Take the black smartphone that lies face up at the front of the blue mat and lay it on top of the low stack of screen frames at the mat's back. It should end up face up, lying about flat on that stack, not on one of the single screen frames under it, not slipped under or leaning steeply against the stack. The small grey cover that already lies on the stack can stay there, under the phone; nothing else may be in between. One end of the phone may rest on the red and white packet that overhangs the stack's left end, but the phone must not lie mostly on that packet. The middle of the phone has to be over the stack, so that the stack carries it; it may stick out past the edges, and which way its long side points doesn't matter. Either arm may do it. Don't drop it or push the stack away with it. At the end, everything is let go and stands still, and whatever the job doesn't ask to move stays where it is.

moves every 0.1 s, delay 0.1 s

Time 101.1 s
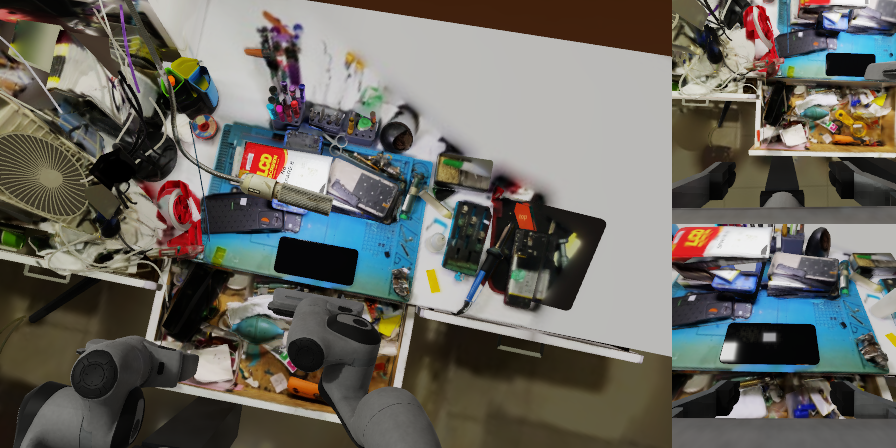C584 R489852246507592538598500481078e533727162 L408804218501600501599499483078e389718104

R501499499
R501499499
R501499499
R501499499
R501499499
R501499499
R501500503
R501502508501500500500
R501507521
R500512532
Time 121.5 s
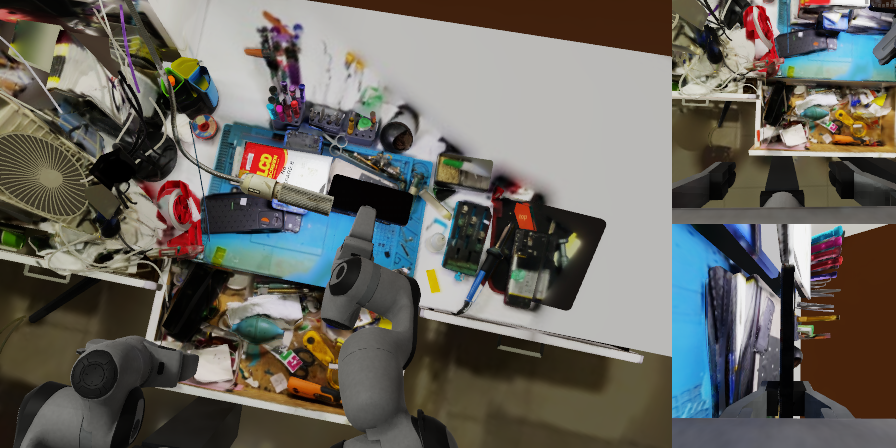C584 R517857295526539589510408537010e519751179 L408804218501600501599499483078e389718104

hold
hold
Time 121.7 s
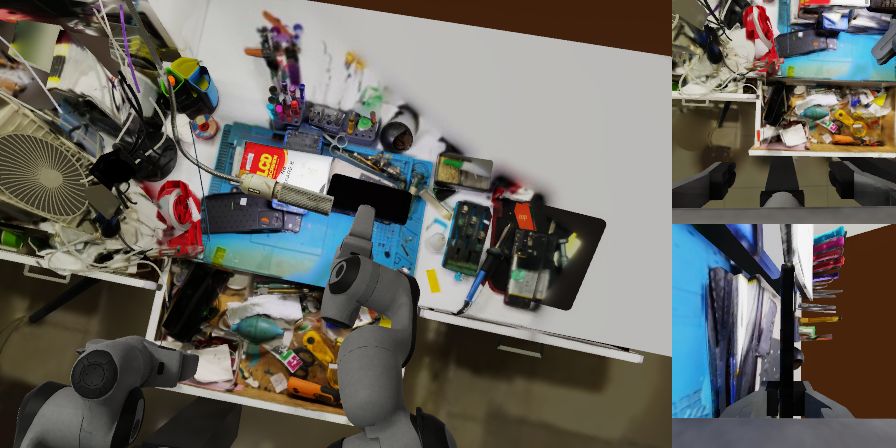C584 R517858296525538589510408537010e518752180 L408804218501600501599499483078e389718104

R501499498
R501500498
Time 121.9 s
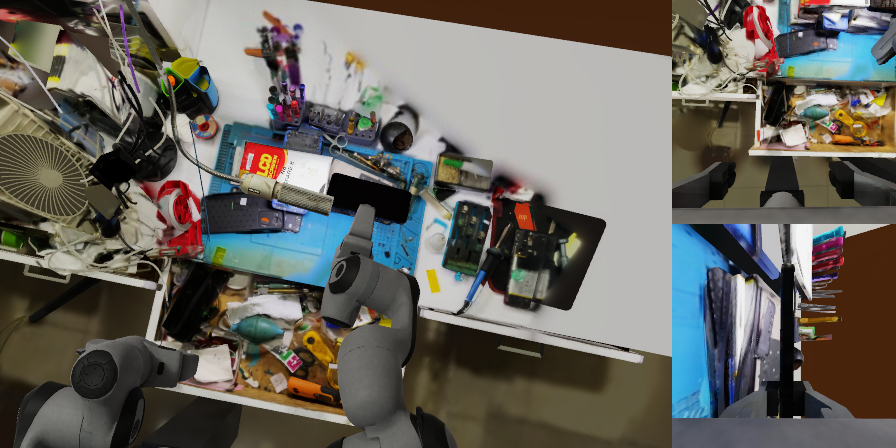C584 R517858296525538589510408537010e519752180 L408804218501600501599499483078e389718104

R501500498
R501500498
R501499498
R501499498
R501499498
R501499498
R500500497500501500514
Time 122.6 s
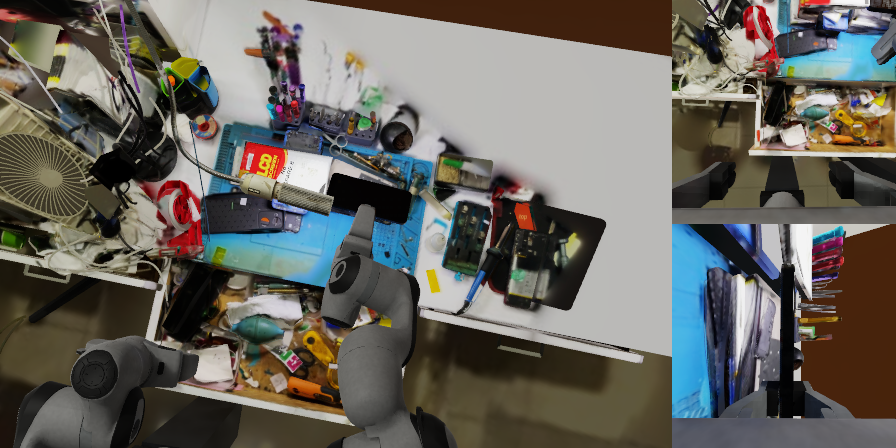C584 R517858296525539589511408537010e519752180 L408804218501600501599499483078e389718104

R500501497
R500501496500501500512
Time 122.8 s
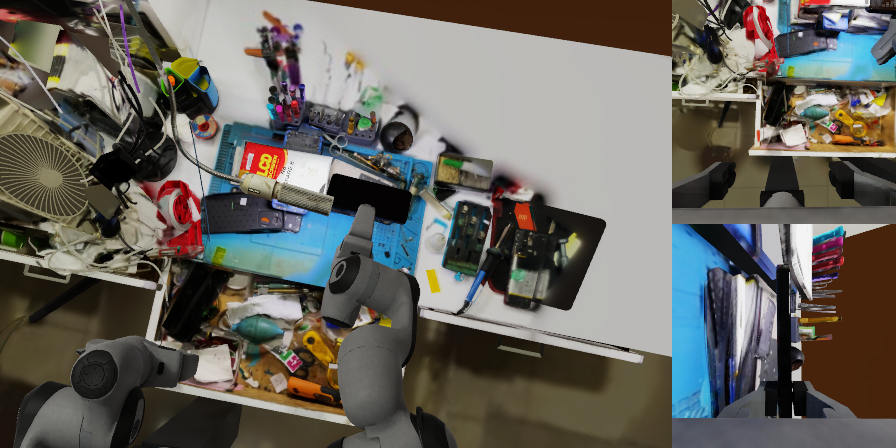C584 R517858296525539589511408537018e519752180 L408804218501600501599499483078e389718104

R500500496
R500500497500501499513
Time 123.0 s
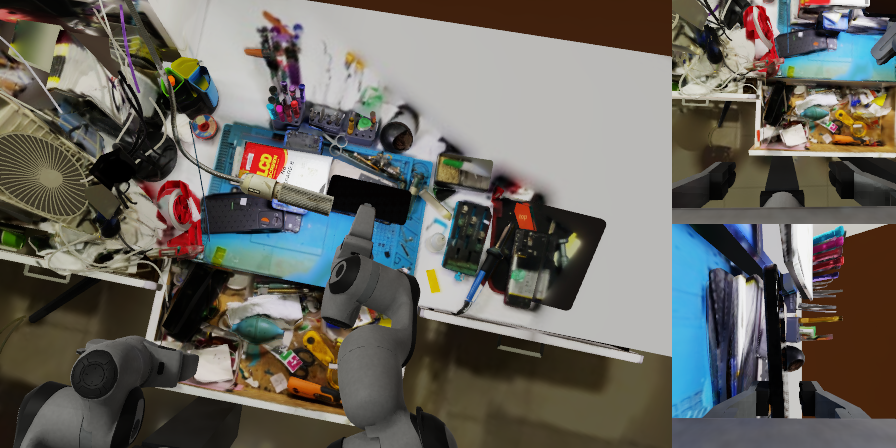C584 R517858296525539589511408537024e519752180 L408804218501600501599499483078e389718104

R500499497500501499513
R500499497499501500521
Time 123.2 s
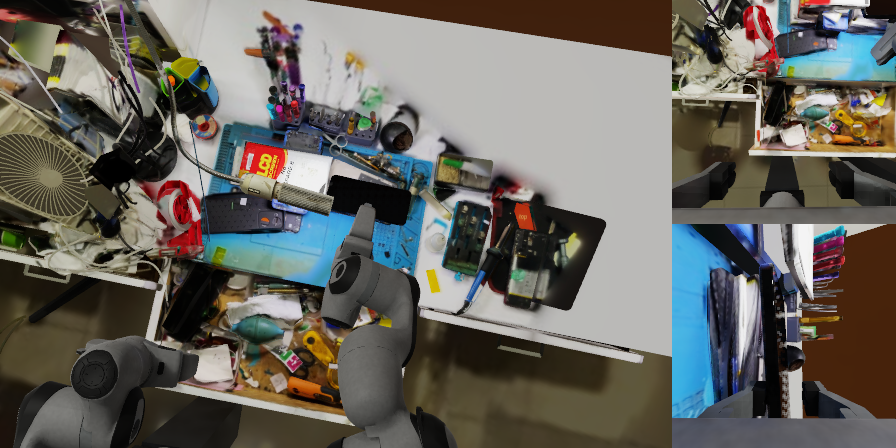C584 R517858296525539589511408538033e519752180 L408804218501600501599499483078e389718104

R500499497498501500513
R500498499497501500522
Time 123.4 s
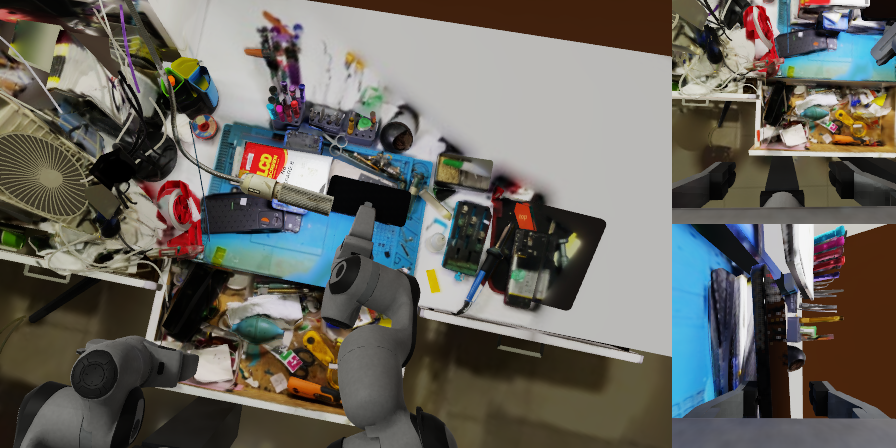C584 R517858296525540588511408538046e519752180 L408804218501600501599499483078e389718104

R501497500497501500513
R502497501497501500522
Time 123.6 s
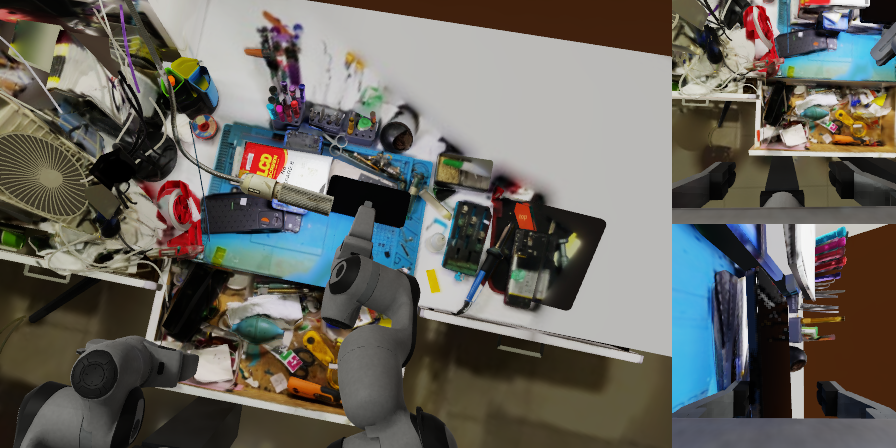C584 R516859295524541588512409539060e519752180 L408804218501600501599499483078e389718104

R502498501498501500514
R502499502498501499509
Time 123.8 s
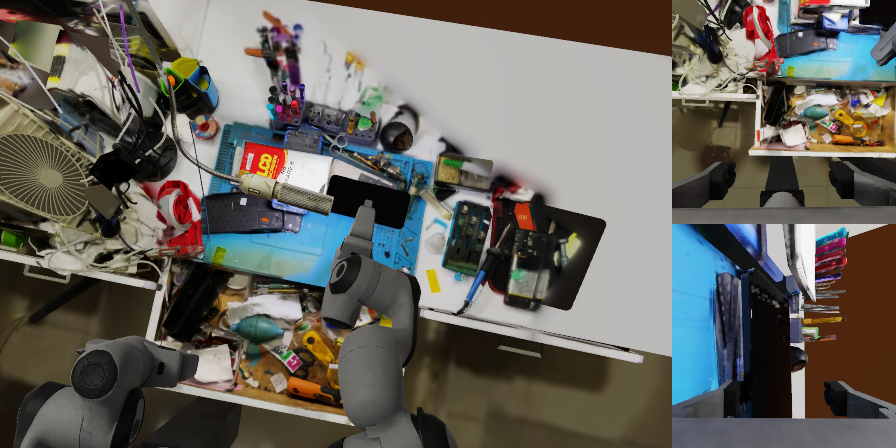C584 R516859295524541588512409540073e519752180 L408804218501600501599499483078e389718104

R501499502
R501500502
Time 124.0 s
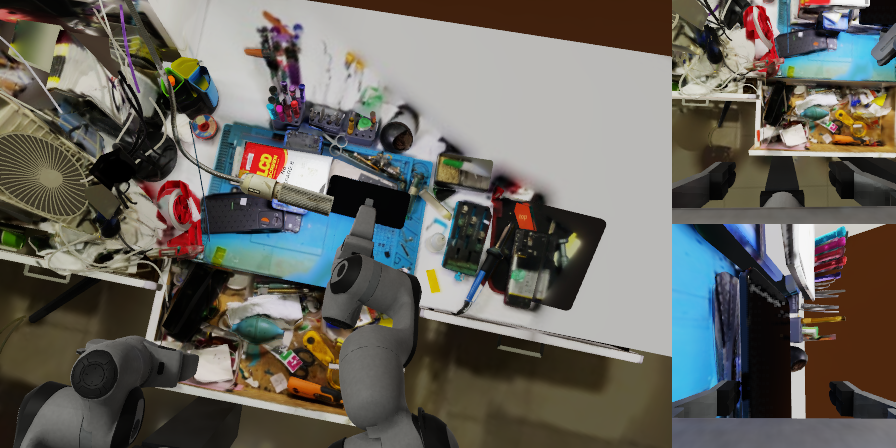C584 R516858295524542588512409540077e519752180 L408804218501600501599499483078e389718104

R501500502
R501499502
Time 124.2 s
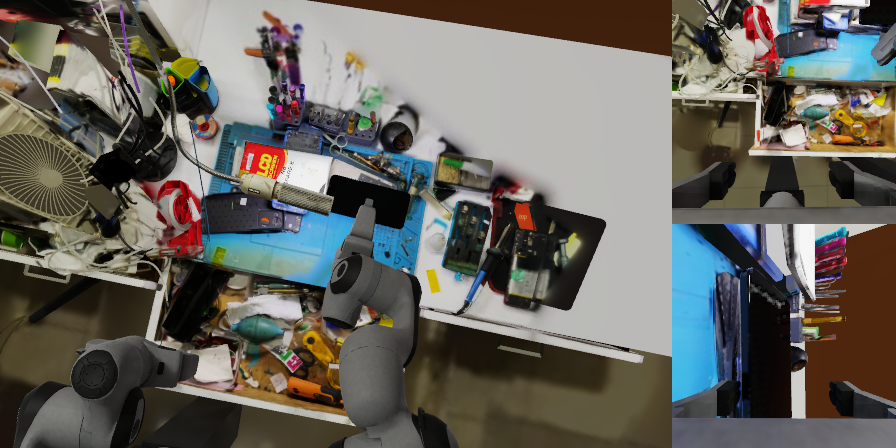C584 R516859295524542588512409540077e519752180 L408804218501600501599499483078e389718104

R501499502
R500499502
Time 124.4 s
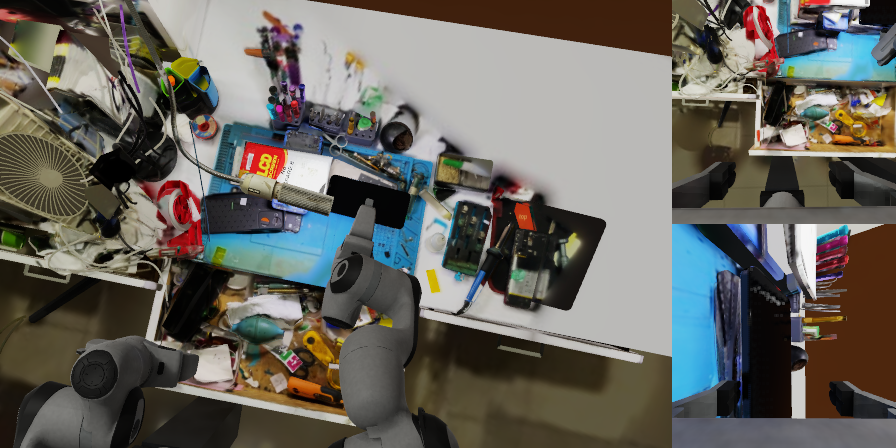C584 R517859295525542587512409541077e519752180 L408804218501600501599499483078e389718104

hold
hold
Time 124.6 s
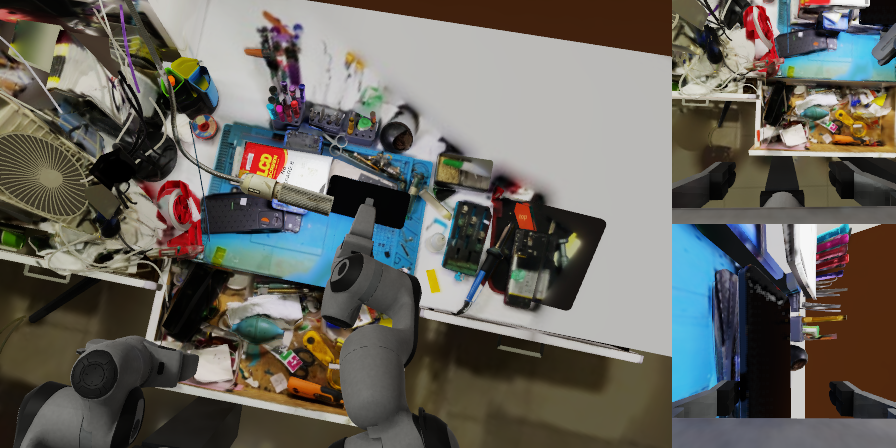C584 R517858295525543587511409541077e519752180 L408804218501600501599499483078e389718104

hold
R499501497
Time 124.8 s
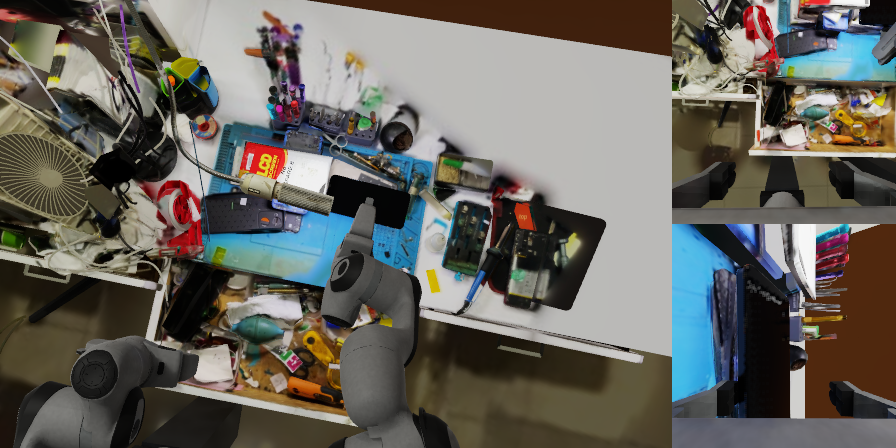C584 R517858296525543587512410541077e519752180 L408804218501600501599499483078e389718104

R498500493
R496499485
R494498478
R492495466
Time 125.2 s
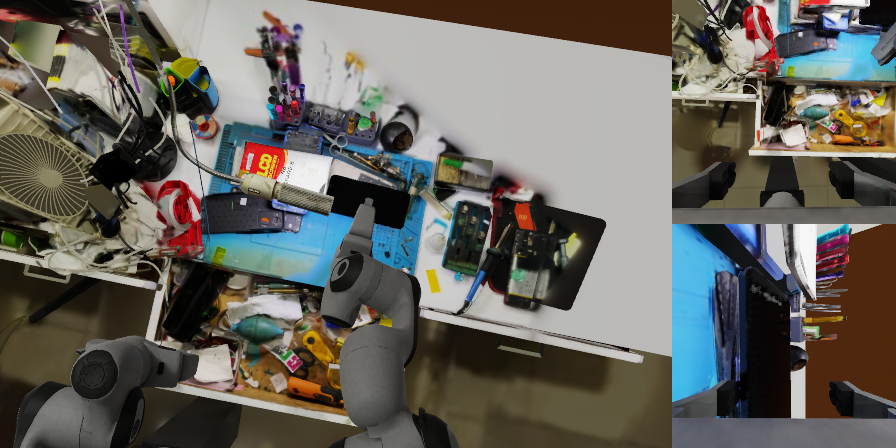C584 R516858295525543587512410542077e519751180 L408804218501600501599499483078e389718104

R490490458
R488483452
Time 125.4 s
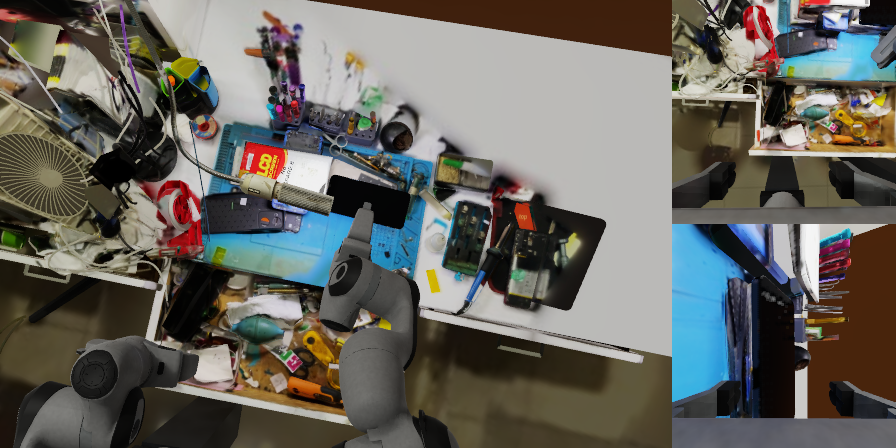C584 R515859292525544586512410543077e519750178 L408804218501600501599499483078e389718104

R489480452
R492480458503501500500
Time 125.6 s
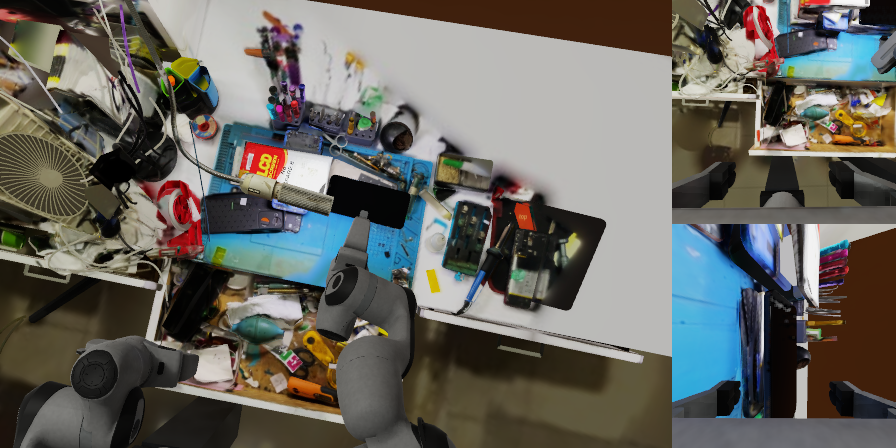C584 R513857286524544586511410543077e518746176 L408804218501600501599499483078e389718104

R495476461503502501500
R496473463503502501500
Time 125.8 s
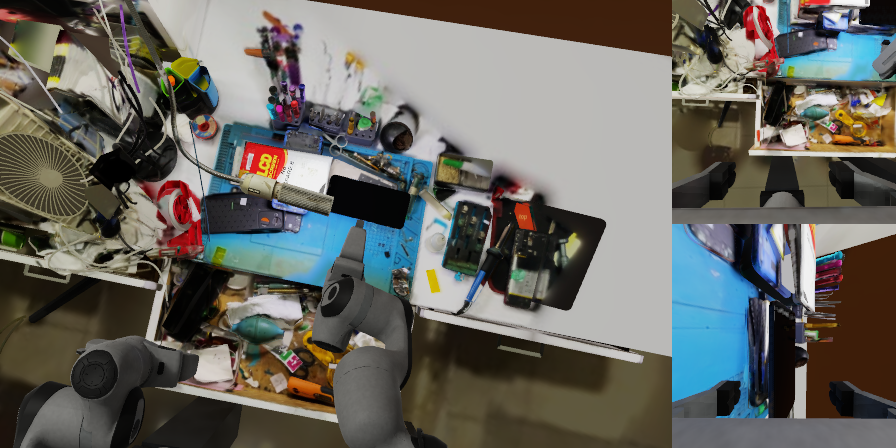C584 R511854281524544586511410543077e518742172 L408804218501600501599499483078e389718104

R497472469503502501500
R498472473
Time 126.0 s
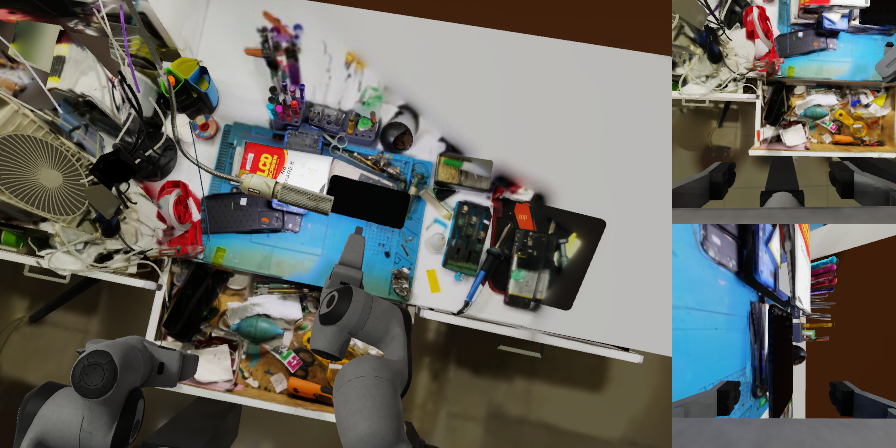C584 R510851277524544586512410543077e519738169 L408804218501600501599499483078e389718104

R500480480
R502488486
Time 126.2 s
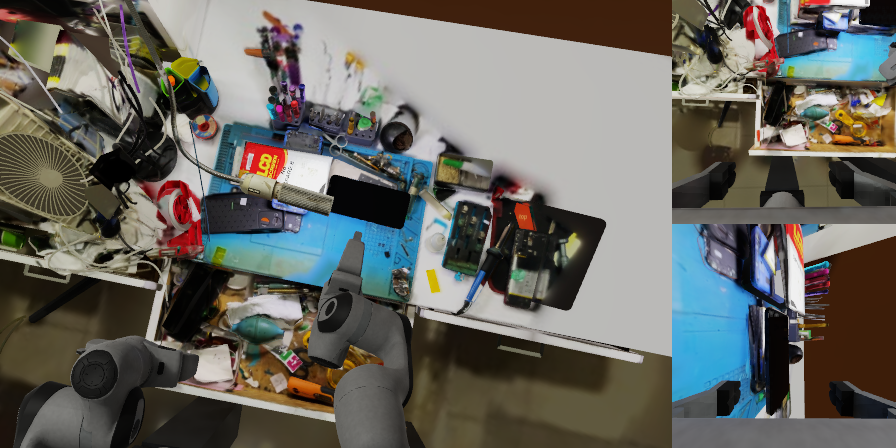C584 R509847275524544586513410542077e520735166 L408804218501600501599499483078e389718104

R502495490
R502499492
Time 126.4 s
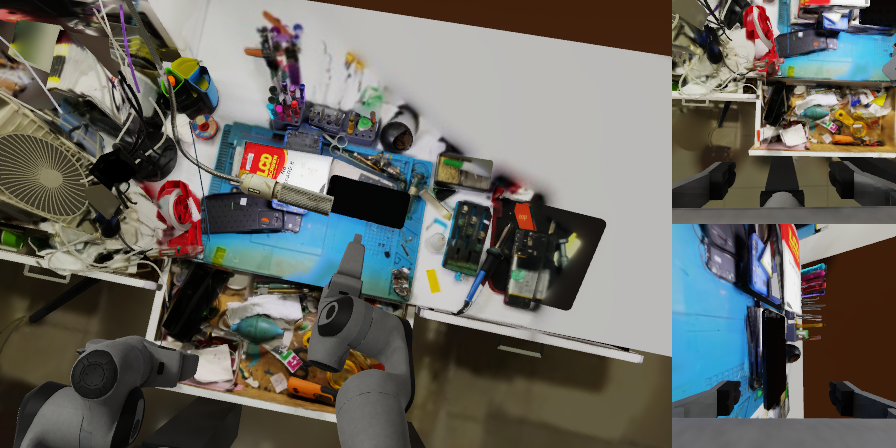C584 R509845273524544586513410542077e520733165 L408804218501600501599499483078e389718104

R501500493
R501500494
